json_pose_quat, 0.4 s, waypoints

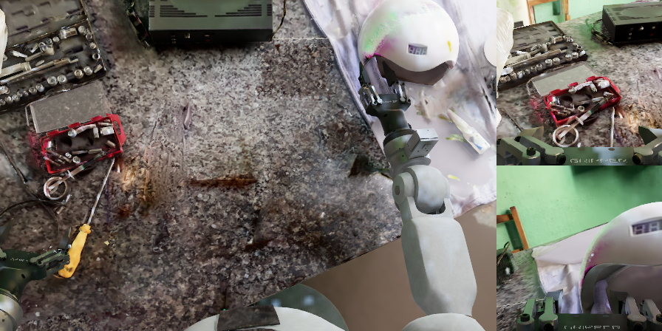R 563 -324 46, 97 9 -21, 3 -96 -27, 51. L 295 343 165, 77 -22 -60, -27 -96 0, 102. Camera 95 -2 1256, 23 -3 -97, -12 -99 0
{"right": {"position": [0.563, -0.324, 0.046], "rotation": [0.116, -0.776, 0.073, -0.616], "gripper": 0.051}, "left": {"position": [0.295, 0.343, 0.165], "rotation": [0.060, 0.885, -0.123, 0.445], "gripper": 0.102}}

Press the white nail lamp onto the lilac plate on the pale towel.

{"right": {"position": [0.514, -0.330, 0.102], "rotation": [0.115, -0.774, 0.073, -0.618], "gripper": 0.052}}
